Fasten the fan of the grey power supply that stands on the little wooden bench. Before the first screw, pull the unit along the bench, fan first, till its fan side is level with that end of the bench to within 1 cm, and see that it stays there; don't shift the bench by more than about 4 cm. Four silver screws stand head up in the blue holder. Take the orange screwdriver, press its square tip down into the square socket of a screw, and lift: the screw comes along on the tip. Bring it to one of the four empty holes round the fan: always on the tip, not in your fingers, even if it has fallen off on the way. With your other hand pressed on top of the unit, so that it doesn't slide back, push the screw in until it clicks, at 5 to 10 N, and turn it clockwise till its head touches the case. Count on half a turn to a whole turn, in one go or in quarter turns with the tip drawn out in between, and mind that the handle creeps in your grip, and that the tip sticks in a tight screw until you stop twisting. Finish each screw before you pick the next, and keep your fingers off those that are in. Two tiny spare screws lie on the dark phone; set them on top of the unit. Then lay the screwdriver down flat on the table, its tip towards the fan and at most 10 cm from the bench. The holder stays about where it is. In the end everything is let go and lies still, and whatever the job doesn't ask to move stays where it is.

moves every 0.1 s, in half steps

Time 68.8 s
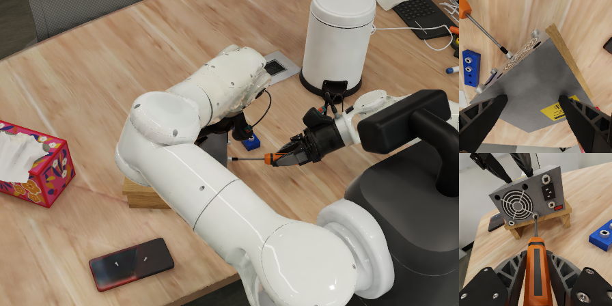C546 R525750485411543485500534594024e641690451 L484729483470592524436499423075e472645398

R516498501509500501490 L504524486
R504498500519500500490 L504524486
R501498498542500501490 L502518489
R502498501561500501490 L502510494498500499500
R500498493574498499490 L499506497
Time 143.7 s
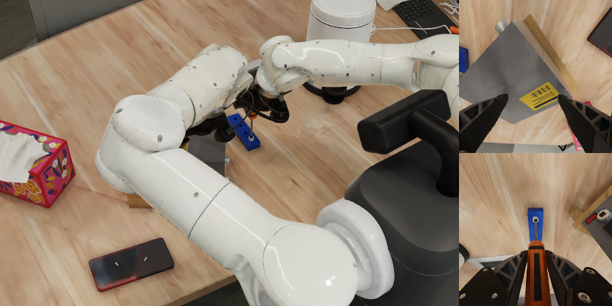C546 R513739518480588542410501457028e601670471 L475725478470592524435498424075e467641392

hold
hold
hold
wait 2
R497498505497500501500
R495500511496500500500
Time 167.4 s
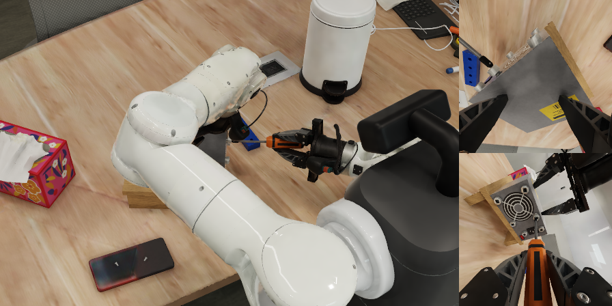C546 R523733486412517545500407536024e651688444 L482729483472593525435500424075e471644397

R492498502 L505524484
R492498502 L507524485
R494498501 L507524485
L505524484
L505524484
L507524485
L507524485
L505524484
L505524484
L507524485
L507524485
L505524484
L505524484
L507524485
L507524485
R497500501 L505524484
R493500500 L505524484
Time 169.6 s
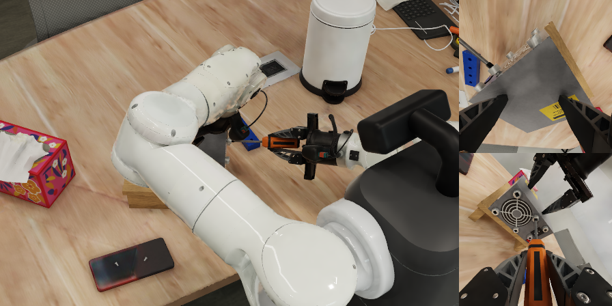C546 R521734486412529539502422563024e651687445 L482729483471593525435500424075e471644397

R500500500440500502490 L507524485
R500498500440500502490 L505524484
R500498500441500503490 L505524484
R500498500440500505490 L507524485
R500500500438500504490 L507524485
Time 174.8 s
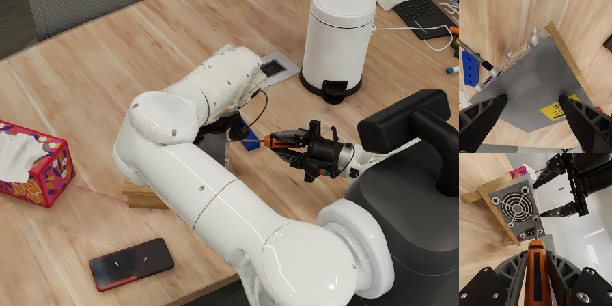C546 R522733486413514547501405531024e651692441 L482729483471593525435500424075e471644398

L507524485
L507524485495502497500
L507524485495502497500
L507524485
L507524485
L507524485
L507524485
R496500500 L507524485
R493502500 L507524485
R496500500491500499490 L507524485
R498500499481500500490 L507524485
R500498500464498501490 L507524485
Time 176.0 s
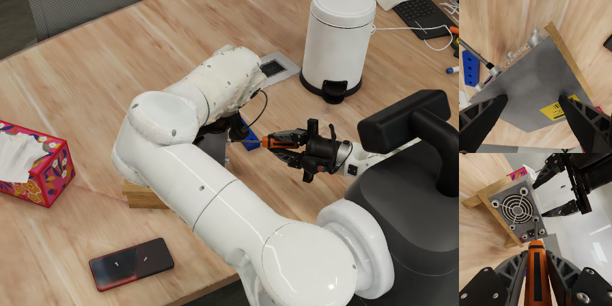C546 R521733486413520545501409542024e650692441 L482729483471593525435500424075e471644398

R500500500448498503490 L507524485
R500498500441500503490 L507524485
R500498500440500502490 L507524485
R500496500440500502490 L507524485
R500498500437500503490 L507524485
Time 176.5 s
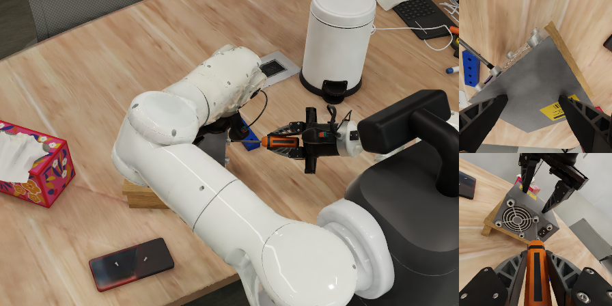C546 R521733485412538528503446584024e651688444 L482729483471593525435500424075e471644398

R500498500437498503490 L507524485
R501498503440498502490 L507524485
R499498502440500502490 L507524485
R499498502437500503490 L507524485
R499498502437500503490 L507524485
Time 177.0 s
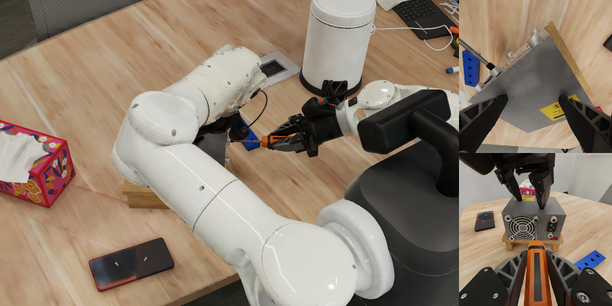C546 R521733485411545501503503600024e648690446 L482729483471593525435500424075e471644398

R499498502437500503490 L507524485
R499498502448500503490e473526505 L507524485
R499500502458500502490e476524501 L507524485
R499498502470500502490 L507524485
R499500502481500500490 L507524485
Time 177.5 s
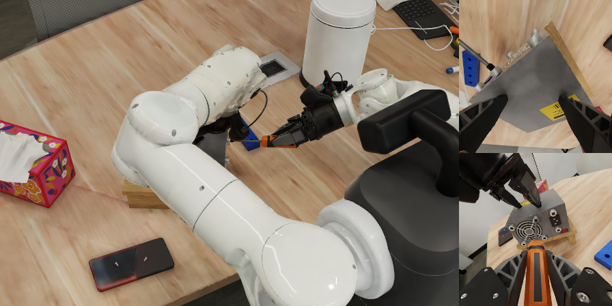C546 R520733485410541484502541591024e642695447 L482729483471593525435500424075e471644398

R500500500501500498490 L507524485
R500500500519500500490 L507524485
R506498499514500500490 L507524485
R511500498 L507524485
R520500498 L507524485
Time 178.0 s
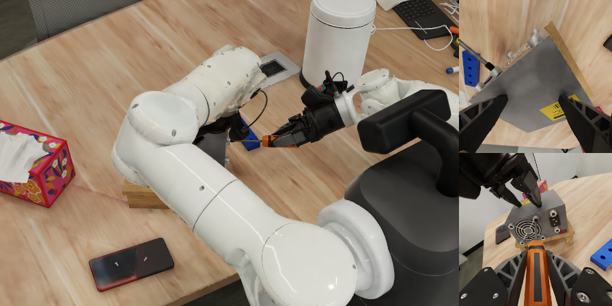C546 R521733485410542487502534594024e644693447 L482729483471593525435500424075e471644398

R524500499 L507524485
R517500499509500501490 L507524485
R506498499519500500490 L507524485
R501500498542500498490 L504518490497500498500
R502498501562500499490 L503512495
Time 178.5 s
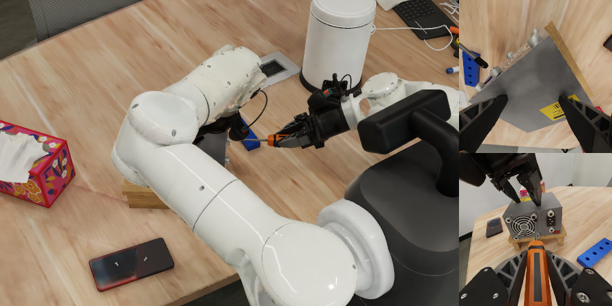C546 R524733486410544498503511599024e648690445 L482729483471593525435500424075e471644398

R502498494577500499490 L501506498498500499500
R502500489586500495490 L497500501500500500500
R499502483588498496490
R498500485588496496490
R500504486579498495490
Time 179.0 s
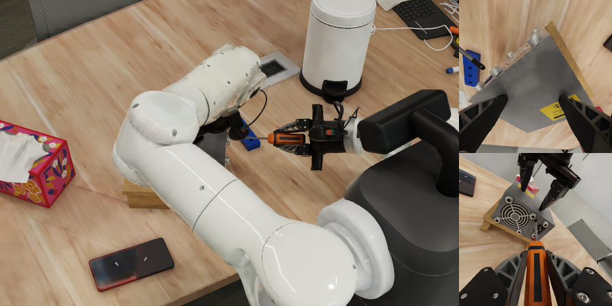C546 R524732487412534533502433575024e654687442 L482729483472593525435500424075e471644398

R500504488573500497490
R499508490558500499490
R500508493546500498490
R503506499530500498490
R501506498515500498490
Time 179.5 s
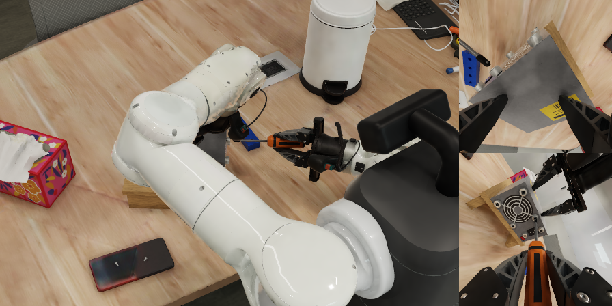C546 R524732486412518544500408538024e653691440 L482729483472593525435500424075e471644398

R502502501507502500490e499512490
Re501510491
hold
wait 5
R497500501 L500508496
R496500500 L503516492498500499500
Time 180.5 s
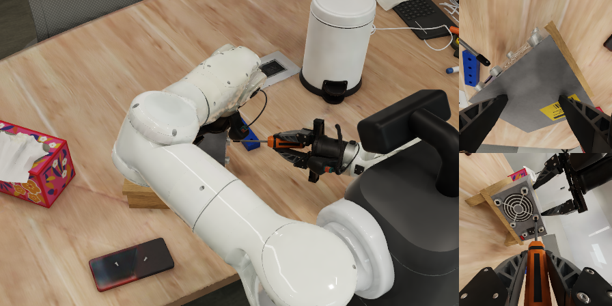C546 R524733485412517545501407537024e653692438 L482729483471593525435500424075e471644398

R494500498 L505522489494502498500
R493500500 L507526485494502498500
R493500500 L507524485
R493500500 L507524485
R493500500 L507524485495500497500
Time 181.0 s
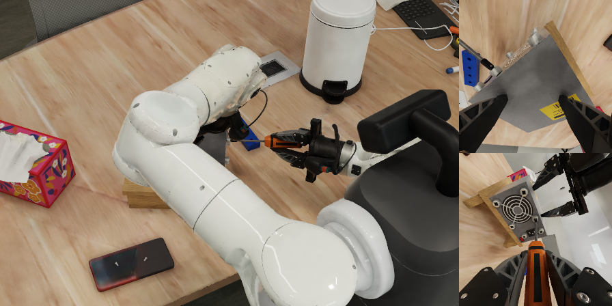C546 R522732485412517545501407537024e652694438 L482729483471592525435500424075e471644398

R493500500 L507524485495500497500
R494500501 L507524485495502497500
L507524485495502497500
L507524485495500497500
L507524485495500497500
L507524485495502497500
L507524485495502497500
L507524485495500497500
L507524485
L507524485
L507524485495502497500
L507524485495502497500
L507524485495500497500
L507524485
R496502500 L507524485
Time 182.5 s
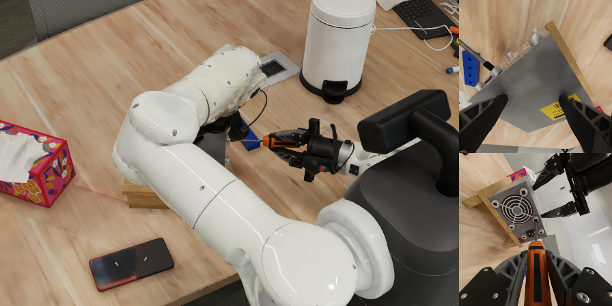C546 R521733486412517545501407536024e651694439 L482729483471593525435500424075e471644398

R493502500 L507524485494502498500
R496502500493500500490 L507524485494502498500
R498500499484500499490 L507524485
R500500500464498501490 L507524485
R500500500450498501490 L507524485
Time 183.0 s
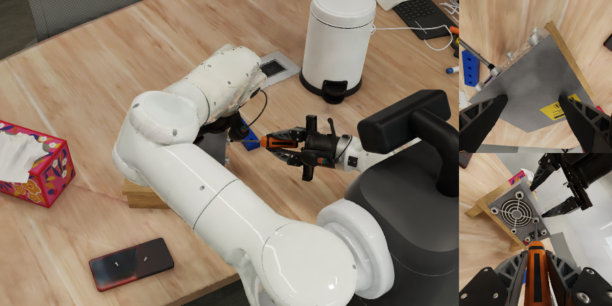C546 R520733486412525541502416554024e651694439 L482729483471593525434500424075e471644398

R502498501444500502490 L507524485
R502498501440500502490 L507524485
R502498501440500502490 L507524485
R502498501440500502490 L507524485
R501498503440498502490 L507524485
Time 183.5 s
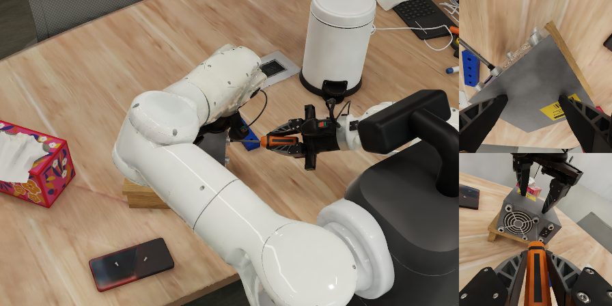C546 R520733485411541521503459591024e650692442 L482729483471593525434500424075e471644398

R501498503440498502490 L507524485
R499498502440500502490 L507524485
R499498502440500502490 L507524485
R499498502440500502490 L507524485
R499500502440500502490 L507524485
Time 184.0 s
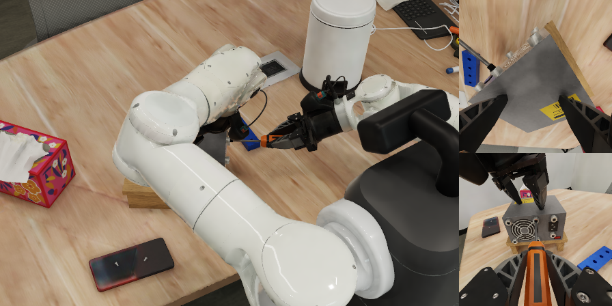C546 R520733485410544495503515599024e645695445 L482729483471593525434500424075e471644398

R499500502450500501490 L507524485
R499500502458500502490 L507524485
R499500502473500502490 L507524485
R499500502480500502490 L507524485
R500500500500502500490 L507524485
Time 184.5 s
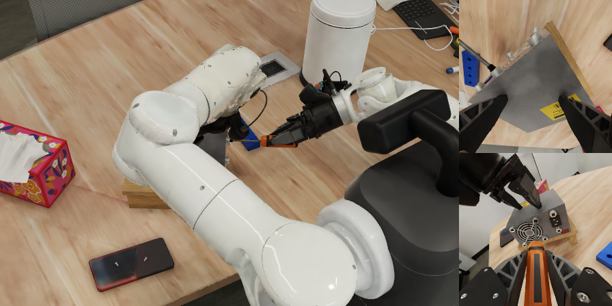C546 R520733485410540484502542591024e641697446 L482729483471593525434500424075e471644398

R502500501519502500490 L507524485
R506500499516500501490 L507524485
R512500500 L507524485
R519500500 L507524485
R524500499 L507524485
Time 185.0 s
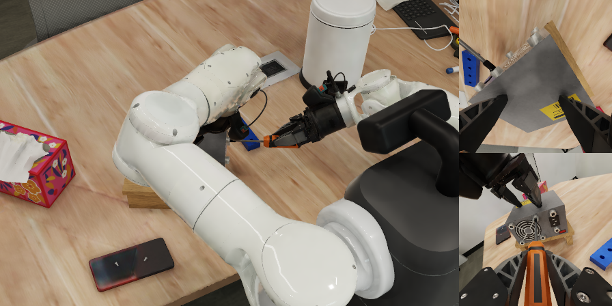C546 R522733485410542487502534594024e643696445 L482729483471593525434500424075e471644398

R524498499 L504518490497500498500
R519498500497500501490 L502512494
R516498501 L499506497498500499500
R516498501497500501490 L497500501501500498500
R511498502
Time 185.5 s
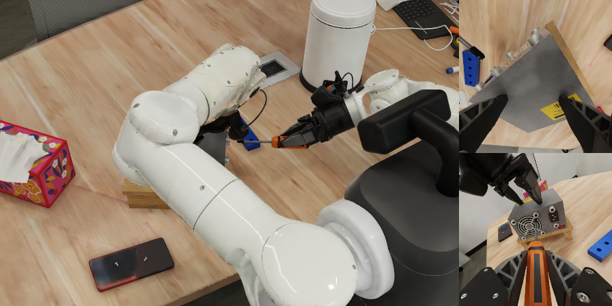C546 R526733484410541486502536593024e646694444 L482729484472593525434500424075e471644398

R505498503
L501502498
L501502498
L499504497
L499502497
hold
L501504498
L501504498
L499502497
L499502497
L501504498
L499502497
L499486497
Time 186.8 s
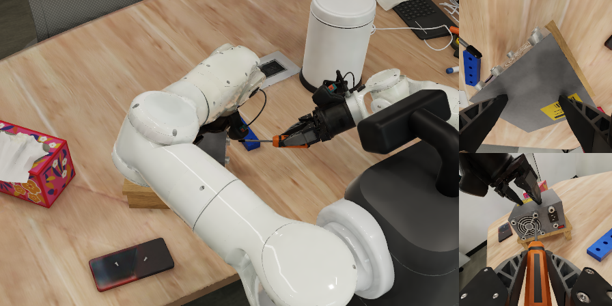C546 R527733485410541486502536593024e647693444 L482729484472593525434500425075e470644397

L500468496
L476454471497500498493
L456450446495500492493
L433468419493498489483
L425484405490498486486
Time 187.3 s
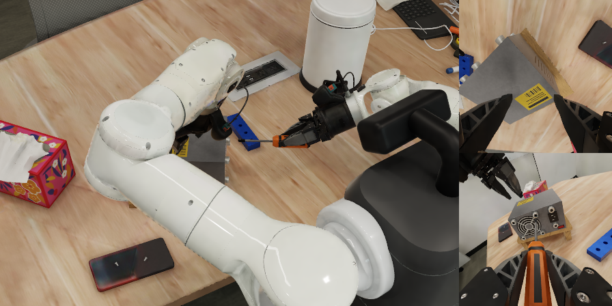C546 R527733485410541486502536593024e647693444 L473722471478596520434500425059e463640385

L419498397487498487483
L418500398489498488489
L420514398490498486487
L423526401488498485492e465530409
L428546407490498486489e473540424
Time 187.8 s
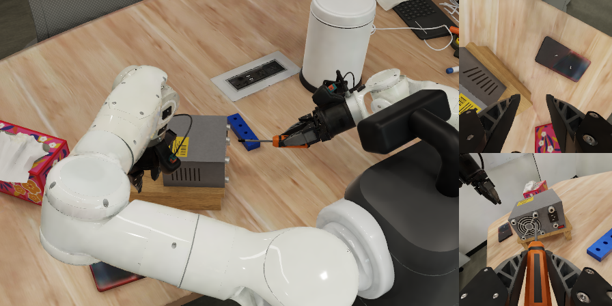C546 R527733485410541486502536593024e647693444 L453726445490599509434500425037e452643363

L432562412491496487492
L440578419490498489489
L444590427491498492492
L460586444493498493494
L470576455493498493500
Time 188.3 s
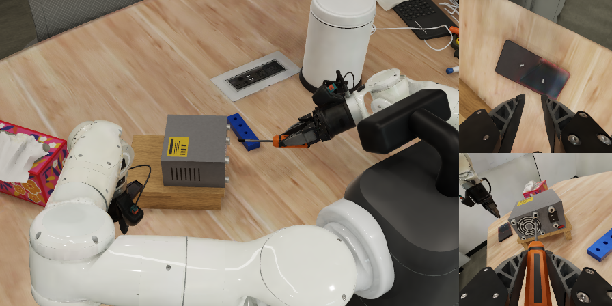C546 R527733485410541486502536593024e647693444 L440746428499600502434500425024e449652353

L479550473496498495500e498532492
L484532480e498524492
L494512494
hold
hold
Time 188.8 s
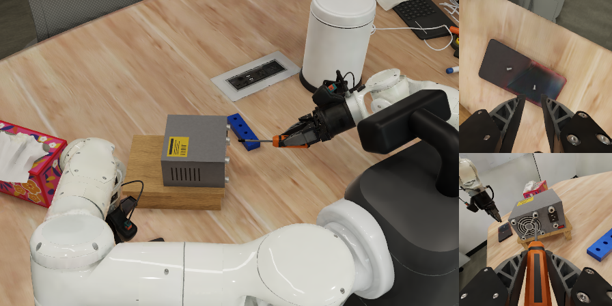C546 R527733485410541486502536593024e647693444 L438752424500600500435500424023e449656352

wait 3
L499512502
L500524500
L502540497
L502550497
L503544495
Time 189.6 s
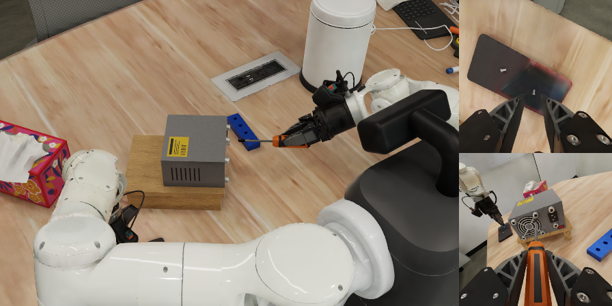C546 R527733485410541486502536593024e647693444 L438760424500600501435501424023e449659353

L502530497
L500518500
L500516500
L500510500500500500489
L501504498498500499489
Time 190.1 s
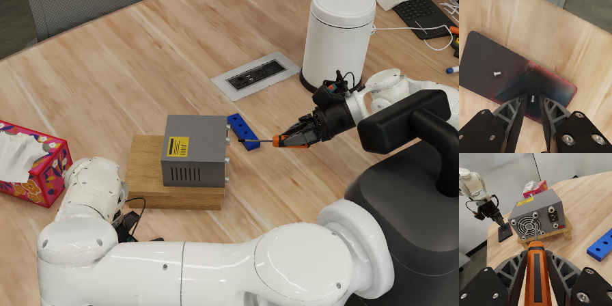C546 R527733485410541486502536593024e647693444 L438764424500600501435501424016e449660355

L500500500500500500494
hold
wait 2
L500500500500500500495
L500500500500500500495
hold
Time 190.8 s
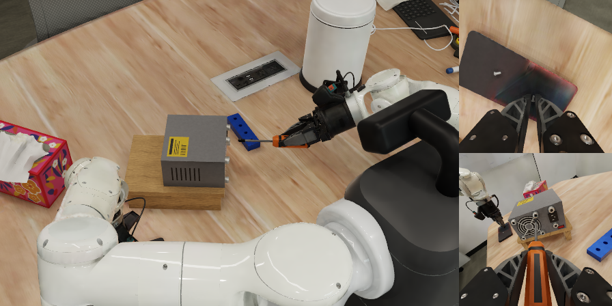C546 R527733485410541486502536593024e647693444 L438764424500600500435501424006e449660355

hold
hold
hold
L500500500500500500494
L500500500500500500494
hold
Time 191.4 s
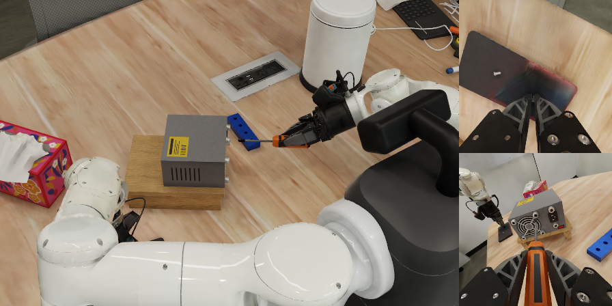C546 R527733485410541486502536593024e647693444 L438764424500600500435501424004e449660355

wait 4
L500490500
L500480500
L500466500
L499458502
L498464503
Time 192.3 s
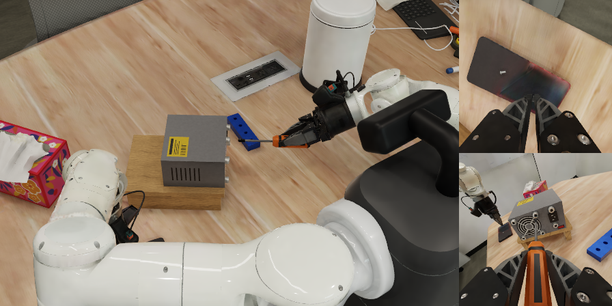C546 R527733485410541486502536593024e647693444 L438758424500600500435500424004e449658353

L500474504
L502488501
L499494502
hold
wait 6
L505484508
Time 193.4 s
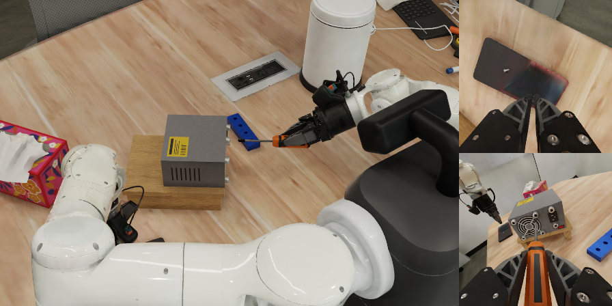C546 R527733485410541486502536593024e647693444 L438755424500600500435500424004e449656352

L510470514
L522436536502504501497
L533408549
L542396569503506502497
L546402577504506505497
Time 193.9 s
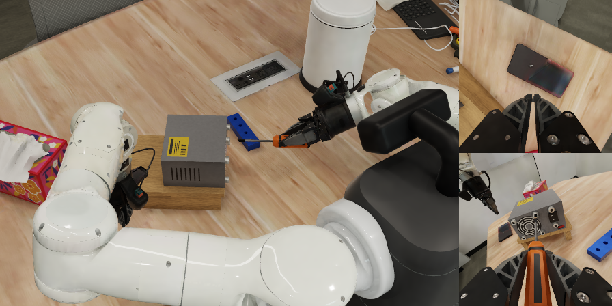C546 R527733485410541486502536593024e647693444 L445736434500600500434500425004e450650358

L554414586504508505497
L557426593505508503497
L563444602505506503497
L567458607502506504497
L571478609502508504497
